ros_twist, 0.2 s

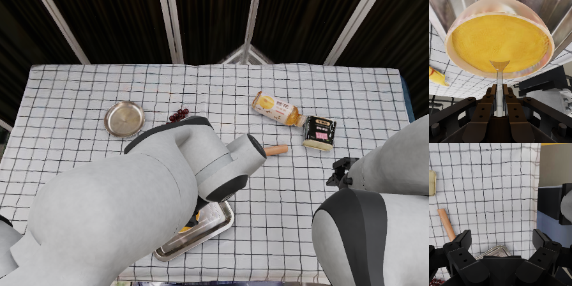R 324 -259 308, -4 -1 -100, -100 2 4, 85. L 311 104 93, -42 65 -64, -83 -55 -2, 8. Camera 230 -18 857, 37 0 -93, 4 -100 1

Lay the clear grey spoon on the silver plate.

right_twist: {linear: {x: 0.000, y: 0.000, z: 0.000}, angular: {x: 0.00, y: 0.00, z: 0.00}}
right_gripper: {position: 0.085}
left_twist: {linear: {x: 0.003, y: 0.000, z: 0.000}, angular: {x: 0.00, y: 0.00, z: 0.00}}
left_gripper: {position: 0.000}
